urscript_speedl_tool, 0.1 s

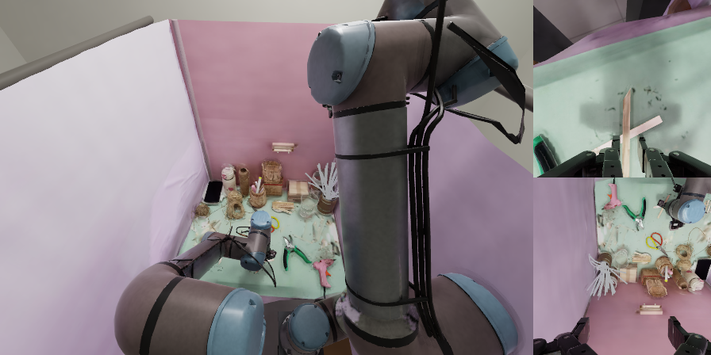R 213 267 493, 3 89 46, -100 1 5, 88. L -11 945 415, 0 100 0, -92 0 39, 22. Camera 987, 1 71 70, 100 -1 0

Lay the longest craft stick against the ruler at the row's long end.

speedl(in_tool([0.000, 0.000, 0.000, 0.00, 0.00, 0.00]), a=5) # right
rq_move(0) # right
speedl(in_tool([0.000, 0.000, 0.000, 0.00, 0.00, 0.00]), a=5) # left
rq_move(190) # left
